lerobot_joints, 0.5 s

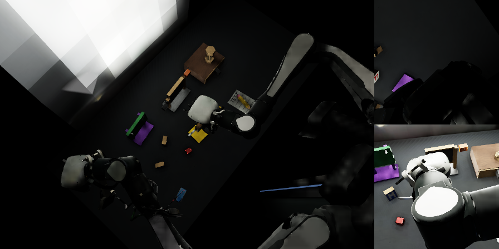R joints -13 -105 54 -79 -84 32, 377 81 110, 5 57 -82, 100 -9 0, 15, tips -48 -91 64, -48 -50 69, -30 -74 2, -42 -74 -12, -52 -71 -29. L joints 7 -43 79 62 57 -3, 518 447 208, 14 -12 -98, 69 72 0, 29, tips 11 -97 78, 11 -42 79, 18 -73 14, 36 -72 6, 55 -70 -2. Camera 239 317 1011, 19 -21 -96, -76 -65 0
{"right_j1.pos": -13.4, "right_j2.pos": -105.1, "right_j3.pos": 54.1, "right_j4.pos": -78.6, "right_j5.pos": -83.5, "right_j6.pos": 32.1, "right_grip.pos": 15, "right_thumb_x.pos": -48.2, "right_thumb_y.pos": -91.1, "right_thumb_z.pos": 63.7, "right_index_x.pos": -48.0, "right_index_y.pos": -50.1, "right_index_z.pos": 68.5, "right_middle_x.pos": -29.9, "right_middle_y.pos": -74.4, "right_middle_z.pos": 2.2, "right_ring_x.pos": -41.6, "right_ring_y.pos": -73.6, "right_ring_z.pos": -11.5, "right_little_x.pos": -52.2, "right_little_y.pos": -71.3, "right_little_z.pos": -29.4, "left_j1.pos": 7.3, "left_j2.pos": -43.2, "left_j3.pos": 79.4, "left_j4.pos": 62.4, "left_j5.pos": 57.3, "left_j6.pos": -2.9, "left_grip.pos": 30, "left_thumb_x.pos": 10.6, "left_thumb_y.pos": -96.7, "left_thumb_z.pos": 77.7, "left_index_x.pos": 11.2, "left_index_y.pos": -41.7, "left_index_z.pos": 78.7, "left_middle_x.pos": 18.4, "left_middle_y.pos": -73.0, "left_middle_z.pos": 14.5, "left_ring_x.pos": 36.4, "left_ring_y.pos": -72.3, "left_ring_z.pos": 5.6, "left_little_x.pos": 55.3, "left_little_y.pos": -70.4, "left_little_z.pos": -1.8}

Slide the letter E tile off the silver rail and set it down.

{"right_j1.pos": -12.2, "right_j2.pos": -114.3, "right_j3.pos": 63.3, "right_j4.pos": -77.5, "right_j5.pos": -83.5, "right_j6.pos": 31.3, "right_grip.pos": 0, "right_thumb_x.pos": -48.2, "right_thumb_y.pos": -91.1, "right_thumb_z.pos": 63.7, "right_index_x.pos": -48.0, "right_index_y.pos": -50.1, "right_index_z.pos": 68.5, "right_middle_x.pos": -29.9, "right_middle_y.pos": -74.4, "right_middle_z.pos": 2.2, "right_ring_x.pos": -41.6, "right_ring_y.pos": -73.6, "right_ring_z.pos": -11.5, "right_little_x.pos": -52.2, "right_little_y.pos": -71.3, "right_little_z.pos": -29.4, "left_j1.pos": 7.3, "left_j2.pos": -43.2, "left_j3.pos": 79.4, "left_j4.pos": 62.4, "left_j5.pos": 57.3, "left_j6.pos": -2.9, "left_grip.pos": 37, "left_thumb_x.pos": 10.7, "left_thumb_y.pos": -96.1, "left_thumb_z.pos": 77.6, "left_index_x.pos": 11.3, "left_index_y.pos": -41.9, "left_index_z.pos": 78.7, "left_middle_x.pos": 18.4, "left_middle_y.pos": -73.0, "left_middle_z.pos": 14.5, "left_ring_x.pos": 36.4, "left_ring_y.pos": -72.3, "left_ring_z.pos": 5.6, "left_little_x.pos": 55.3, "left_little_y.pos": -70.4, "left_little_z.pos": -1.8}
